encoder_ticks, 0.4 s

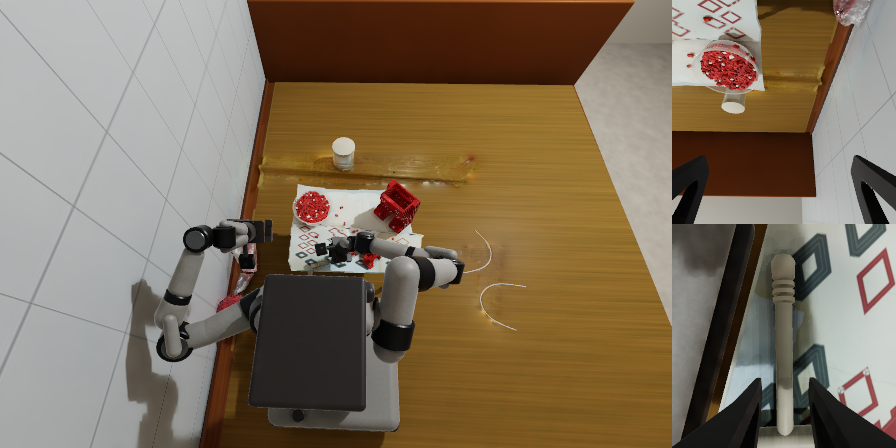R joints -32 39 -71 -113 -9 35 -47, 307 22 33, -11 42 -90, 97 25 0, 30. L joints 52 77 111 -141 14 -68 -85, 281 258 352, 55 0 -83, -1 100 -1, 90. Camera -194 -30 1315, 46 3 -89, 3 -100 -2
1686,2494,1240,767,1943,2451,1508,30,2641,2927,3311,448,2213,1272,1079,90

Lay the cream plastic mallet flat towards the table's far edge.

1702,2471,1238,796,1929,2440,1514,30,2641,2927,3311,448,2213,1272,1079,89
